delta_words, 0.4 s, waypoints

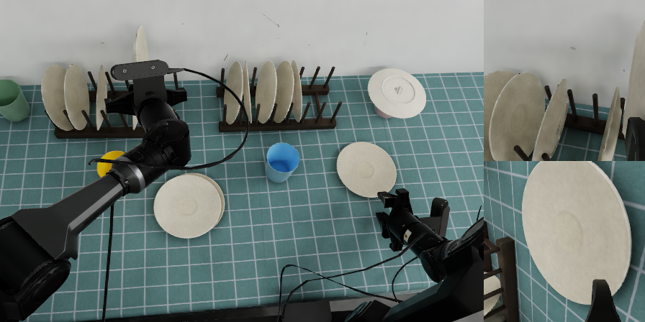R 404 862 302, -11 69 71, 10 72 -68, 47. L -144 659 469, -35 44 83, 94 14 32, 4. Camera 910, 8 90 42, 100 -9 0

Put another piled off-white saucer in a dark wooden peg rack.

R down 18 away 27 tipaway 5 open 1 L right 4 down 60 away 11 tipnear 8 tipright 2 close 4
